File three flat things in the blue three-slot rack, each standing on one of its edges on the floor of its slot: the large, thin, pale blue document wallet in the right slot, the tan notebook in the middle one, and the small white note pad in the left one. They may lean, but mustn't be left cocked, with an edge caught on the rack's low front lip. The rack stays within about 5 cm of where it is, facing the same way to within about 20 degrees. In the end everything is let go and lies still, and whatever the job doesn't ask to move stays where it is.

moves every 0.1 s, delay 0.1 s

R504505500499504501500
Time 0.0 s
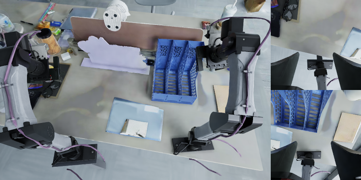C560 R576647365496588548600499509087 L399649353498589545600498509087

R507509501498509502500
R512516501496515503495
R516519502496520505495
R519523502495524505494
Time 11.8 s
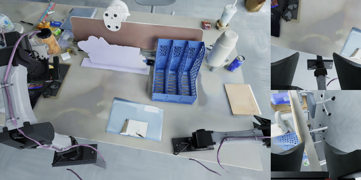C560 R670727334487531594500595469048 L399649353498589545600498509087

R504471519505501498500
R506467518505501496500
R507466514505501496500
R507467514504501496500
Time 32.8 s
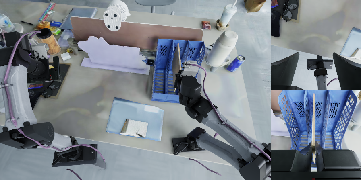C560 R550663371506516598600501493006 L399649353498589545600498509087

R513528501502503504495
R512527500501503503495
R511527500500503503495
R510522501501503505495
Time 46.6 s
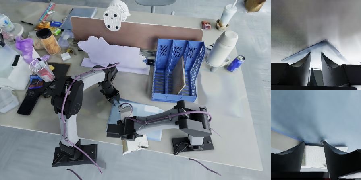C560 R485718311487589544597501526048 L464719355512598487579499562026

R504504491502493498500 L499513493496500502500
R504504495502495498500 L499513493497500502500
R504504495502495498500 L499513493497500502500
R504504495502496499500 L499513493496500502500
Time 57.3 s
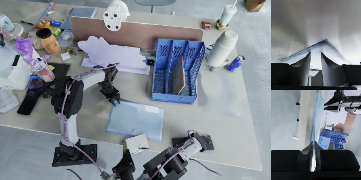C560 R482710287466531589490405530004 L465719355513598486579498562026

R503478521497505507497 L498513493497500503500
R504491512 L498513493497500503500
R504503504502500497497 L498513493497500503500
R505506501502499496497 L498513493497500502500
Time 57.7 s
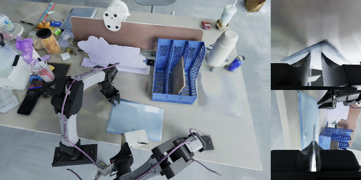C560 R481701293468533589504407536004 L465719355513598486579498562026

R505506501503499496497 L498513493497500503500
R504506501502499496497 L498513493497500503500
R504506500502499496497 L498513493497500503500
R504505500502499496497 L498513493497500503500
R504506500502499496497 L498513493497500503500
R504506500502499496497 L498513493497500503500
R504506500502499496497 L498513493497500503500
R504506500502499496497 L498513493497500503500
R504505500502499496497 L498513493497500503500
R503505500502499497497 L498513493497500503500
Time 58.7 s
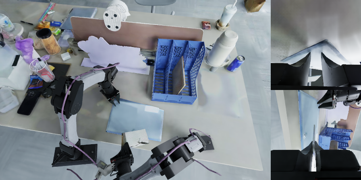C560 R481701293469533589503407536004 L465719355513598486579498562026

R502504499502499497497 L498513493497500503500
R502504499502499498497 L498513493497500503500
R502504499 L498513493497500503500
R502504499 L498513493497500503500
R502504499 L498513493497500503500
R502504499 L498513493497500503500
R501504499 L498513493497500503500
R501504499 L498513493497500503500
R501504499 L498513493497500503500
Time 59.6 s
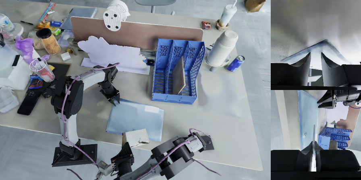C560 R482701293469533589502406535004 L465719355513598486579498562026

R501504499 L498513493497500503500
R501504499 L498513493497500503500
R503498509501501502497 L498513493497500503500
R505492518500502507497 L498513493497500503500
R508480531499504514497 L498513493497500503500
R510464541499506520497 L498513493497500503500
R512453547500508523497 L498513493497500503500
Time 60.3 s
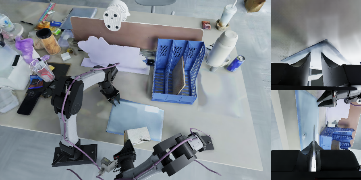C560 R484701299468531589510407536004 L465719355513598486579498562026

R515452547501508523497 L498513493497500503500
R519454545502508521497 L498513493497500503500
R523454544503509519497 L498513493497500503500
R526455542504510518497 L498513493497500503500
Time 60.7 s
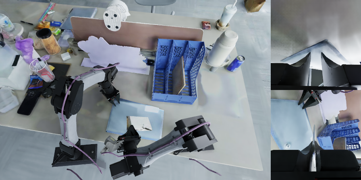C560 R489688313468525591539416537004 L465719355513598486579498562026

R527457541503511518497 L498513493497500503500
R529459540503511518497 L498513493497500503500
R531461539502512518497 L498513493497500503500
R534464537502512515497 L498513493497500503500
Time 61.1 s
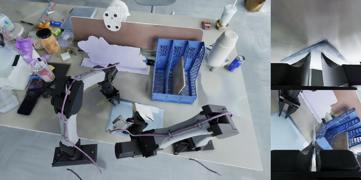C560 R496675327474518595565430531004 L465719355513598486579498562026

R534468536502512515497 L498513493497500503500
R532473534502511515497 L498513493497500503500
R532476532501511513497 L498513493497500503500
R525483524500508506497 L498513493497500503500
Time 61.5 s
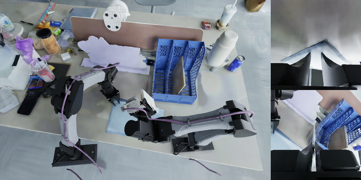C560 R505665339485512598584449519004 L465719355513598486579498562026

R522486524500507509497 L498513493497500503500
R521487526501506514497 L498513493497500503500
R519490522500504511497 L498513493497500503500
R519491523501504510497 L498513493497500503500
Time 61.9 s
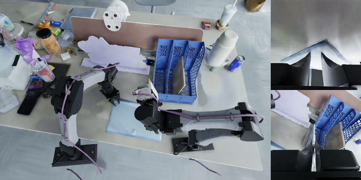C560 R514659348495509599592462508004 L465719355513598486579498562026

R518492527502504513497 L498513493497500503500
R515494523501502510497 L498513493497500503500
R515495525502502510497 L498513493497500503500
R515495529503502514497 L498513493497500503500
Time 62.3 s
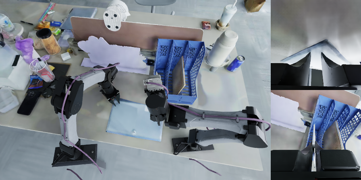C560 R521657356503506600597476498004 L465719355513598486579498562026

R513497526503501511497 L498513493497500503500
R512501528504499511497 L498513493497500503500
R511504532505499511497 L498513493497500503500
R509505529503498508497 L498513493497500503500
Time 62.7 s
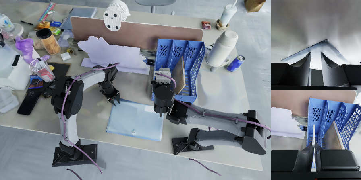C560 R528656365511503599599491489004 L465719355513598486579498562026

R502514527502496505497 L498513493497500503500
R498523528502495504497 L498513493497500503500
R494535523501494501497 L498513493497500503500
R490541516499494499497 L498513493497500503500
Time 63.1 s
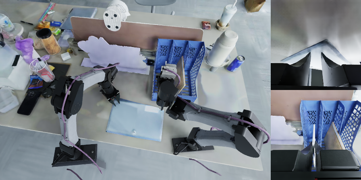C560 R532661374515500599599499485004 L465719355513598486579498562026

R485543510498493496497 L498513493497500503500
R484542507498495495497 L498513493497500503500
R487530505499495495497 L498513493497500503500
R489527504498496495497 L498513493497500503500
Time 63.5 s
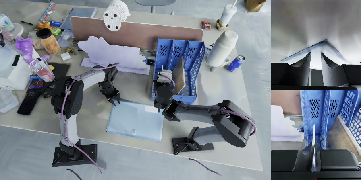C560 R530674377514500599599497486004 L465719355513598486579498562026

R487522503499496496497 L498513493497500503500
R486523503499496495497 L498513493497500503500
R488520501499496495497 L498513493497500503500
R491516501499497495497 L498513493497500503500
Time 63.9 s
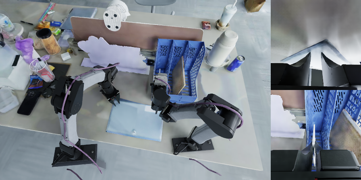C560 R527682378512500599599494488004 L465719355513598486579498562026

R492513501499497496497 L498513493497500503500
R492512501499497497497 L498513493497500503500
R493511501499497497497 L498513493497500503500
R493510501500497498497 L498513493497500503500
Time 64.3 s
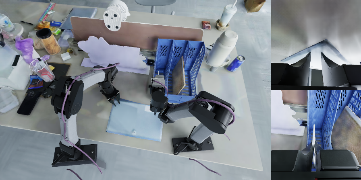C560 R526686378512501599599491488004 L465719355513598486579498562026

R493508501500497498497 L498513493497500503500
R493508501499497498497 L498513493497500503500
R493508501499497498497 L498513493497500503500
R494506501500497499497 L498513493497500503500
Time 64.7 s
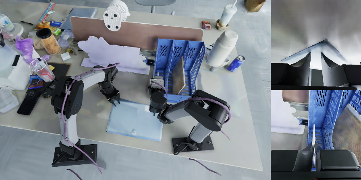C560 R526688377512501599599489488004 L465719355513598486579498562026

R494504501500497499497 L498513493497500503500
R494504501500497499497 L498513493497500503500
R494504501500497499497 L498513493497500503500
R494504501499497499497 L498513493497500503500
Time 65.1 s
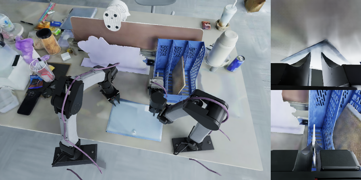C560 R526688378513500599599490487004 L465719355513598486579498562026

R494504501499497498497 L498513493497500503500
R494503501499497499497 L498513493497500503500
R494503501499497498497 L498513493497500503500
R494503501499497499497 L498513493497500503500
R494503501499497498497 L498513493497500503500
R494503501499497499497 L498513493497500503500
R494503501499497498497 L498513493497500503500
R494503501499497499497 L498513493497500503500
R494503501499497498497 L498513493497500503500
R494503501499497499497 L498513493497500503500
R494503501499497498497 L498513493497500503500
R494503501499497499497 L498513493497500503500
R494503501499497498497 L498513493497500503500
R494503501499497499497 L498513493497500503500
R494503501499497498497 L498513493497500503500
R494503501499497499497 L498513493497500503500
R494503501499497498497 L498513493497500503500
R494503501499497499497 L498513493497500503500
R494503501499497498497 L498513493497500503500
R494503501499497499497 L498513493497500503500
R495502501499497499515 L499506495497500503500
R497502500500498499515 L499499497497500503500
R498500500500499500522 L503493500499503503500
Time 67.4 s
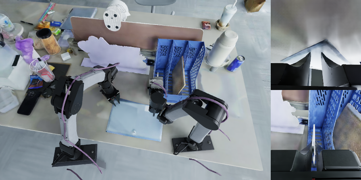C560 R526689377513500599599489487011 L465719355513598486579498562026

R498499500501499500511 L507486505502506502500
R496500497500498500506 L513485512508512501509
R494500493 L516487515512517502509
R491500482 L517492514514521503513
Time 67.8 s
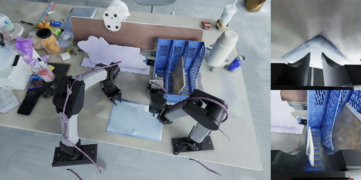C560 R526689377514500599598489486028 L467716356511599487582498557031

R490499473 L517495514515523504508
R485496467500497498500 L515497514514524504512
R482494466499496497500 L516497516515523504508
R486494475499497497500 L511497514512518503505
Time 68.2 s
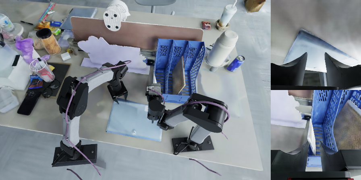C560 R522690367510501600599486491028 L474714358507600497593495537047

R482493478498496495500 L510496514512517503509
R476493478497494492500 L511496515512517503508
R470489479498492495500 L512496515512517503500
R465485479499491497505 L513495514512518503508
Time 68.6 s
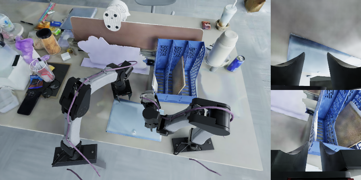C560 R517692358504505600595470497028 L477714360505600506598494520057

R463486477499490496505 L513495514512518503508
R465488478499491497500 L513495514512517503505
R465489477498490497500 L514495515512518503509
R464491474498490496500 L515495515513519503509
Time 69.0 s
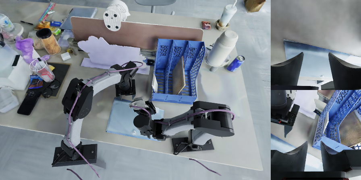C560 R509691349495508600589456508032 L482714363506599515600494503067

R466491476498490499500 L513495514512517503505
R466493474498490499505 L512497513512516503506
R467498472498490495505 L512499513512516503506
R469500475498491497500 L509500511510514503500
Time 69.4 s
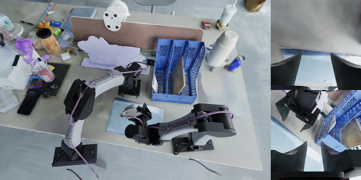C560 R501690340485511598580443519035 L487714366508597525599495486077

R469503473498491497500 L504506506507511504500
R469505470498490494500 L502512504506509504500
R470505472498491496500 L499515501504507505500
R471507471497492496505 L496518497502505505500
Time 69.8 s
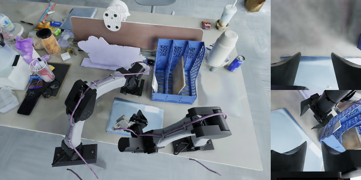C560 R494692330475514596568432527036 L490714368512594532597496475079

R472508471497492495505 L495517498501503505500
R471509471496492497500 L494515498501502504500
R478506480496495501500 L495511499501502504500
R481507483496496501500 L496509499501502503500
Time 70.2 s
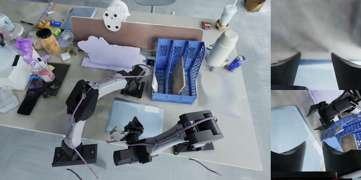C560 R489694321469516594556424532041 L490718368511594532596498473079

R483507483496496499500 L497508500501501503500
R483508482496496498500 L496508499500501503500
R483508484496496500500 L496509499500501503500
R484507487495497501500 L496510499500501503500
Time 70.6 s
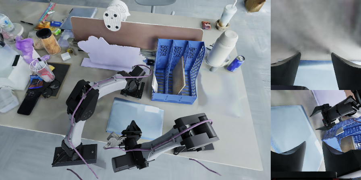C560 R487695316466518592550420534041 L490718368511594532596498473079

R487506489496498500500 L496510499500501503500
R487506489496498500500 L496510498500501503500
R487507488496498501500 L496511498500501503500
R488507488496498500500 L496512498500501503500
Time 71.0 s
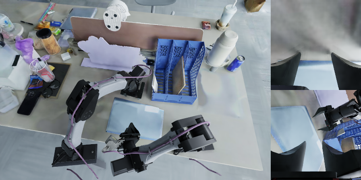C560 R485696314465520592547419535041 L490718368511594533596499473079

R489506490496498501500 L495512498499501503500
R490505492496499502500 L495512497499501503500
R491504495497499502500 L495512497499501503500
R491504495497500502500 L495512497499501503500
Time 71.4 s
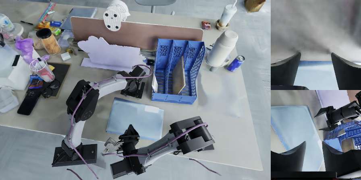C560 R484697312464521591545419536041 L490718368511594534596499472079

R492504496497500501500 L495512497498501503500
R492504496497500502500 L495512497498501503500
R492503496497499502500 L495512497499501503500
R492503496497499502500 L495512497499501503500
